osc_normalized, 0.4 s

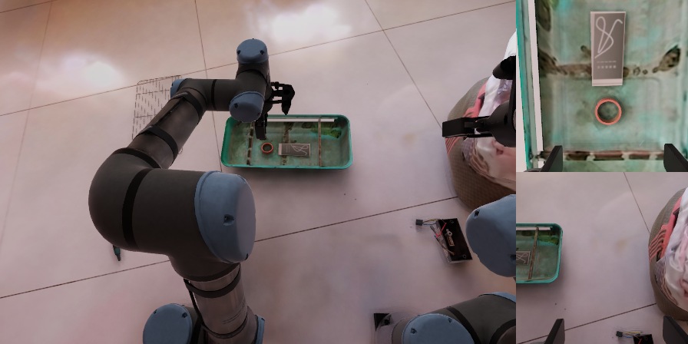R 369 -338 429, 47 1 -88, -2 -100 -2, 88. L 602 97 138, 0 0 -100, -100 4 0, 88. Camera 10 3 962, 46 11 -88, 4 -99 -11

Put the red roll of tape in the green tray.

[0.000, 0.000, 0.000, 0.000, 0.000, 0.000, -1.00, 0.000, 0.000, 0.000, 0.000, 0.000, 0.000, -1.00]
